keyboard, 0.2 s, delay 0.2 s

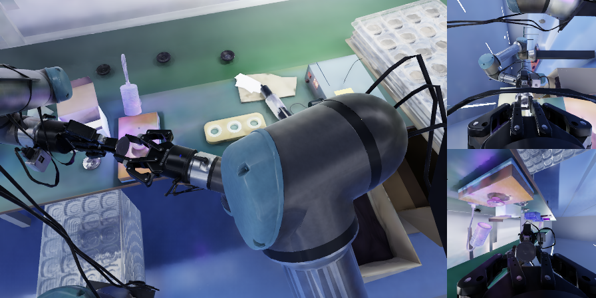R -250 581 347, -95 0 31, -31 -1 -95, 49. L -276 579 353, 98 1 -19, -1 100 0, 20. Camera 751, -3 86 50, 100 4 0

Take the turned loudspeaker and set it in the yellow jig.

R> d5 f1 x39 L> a3 f1 w1 z36
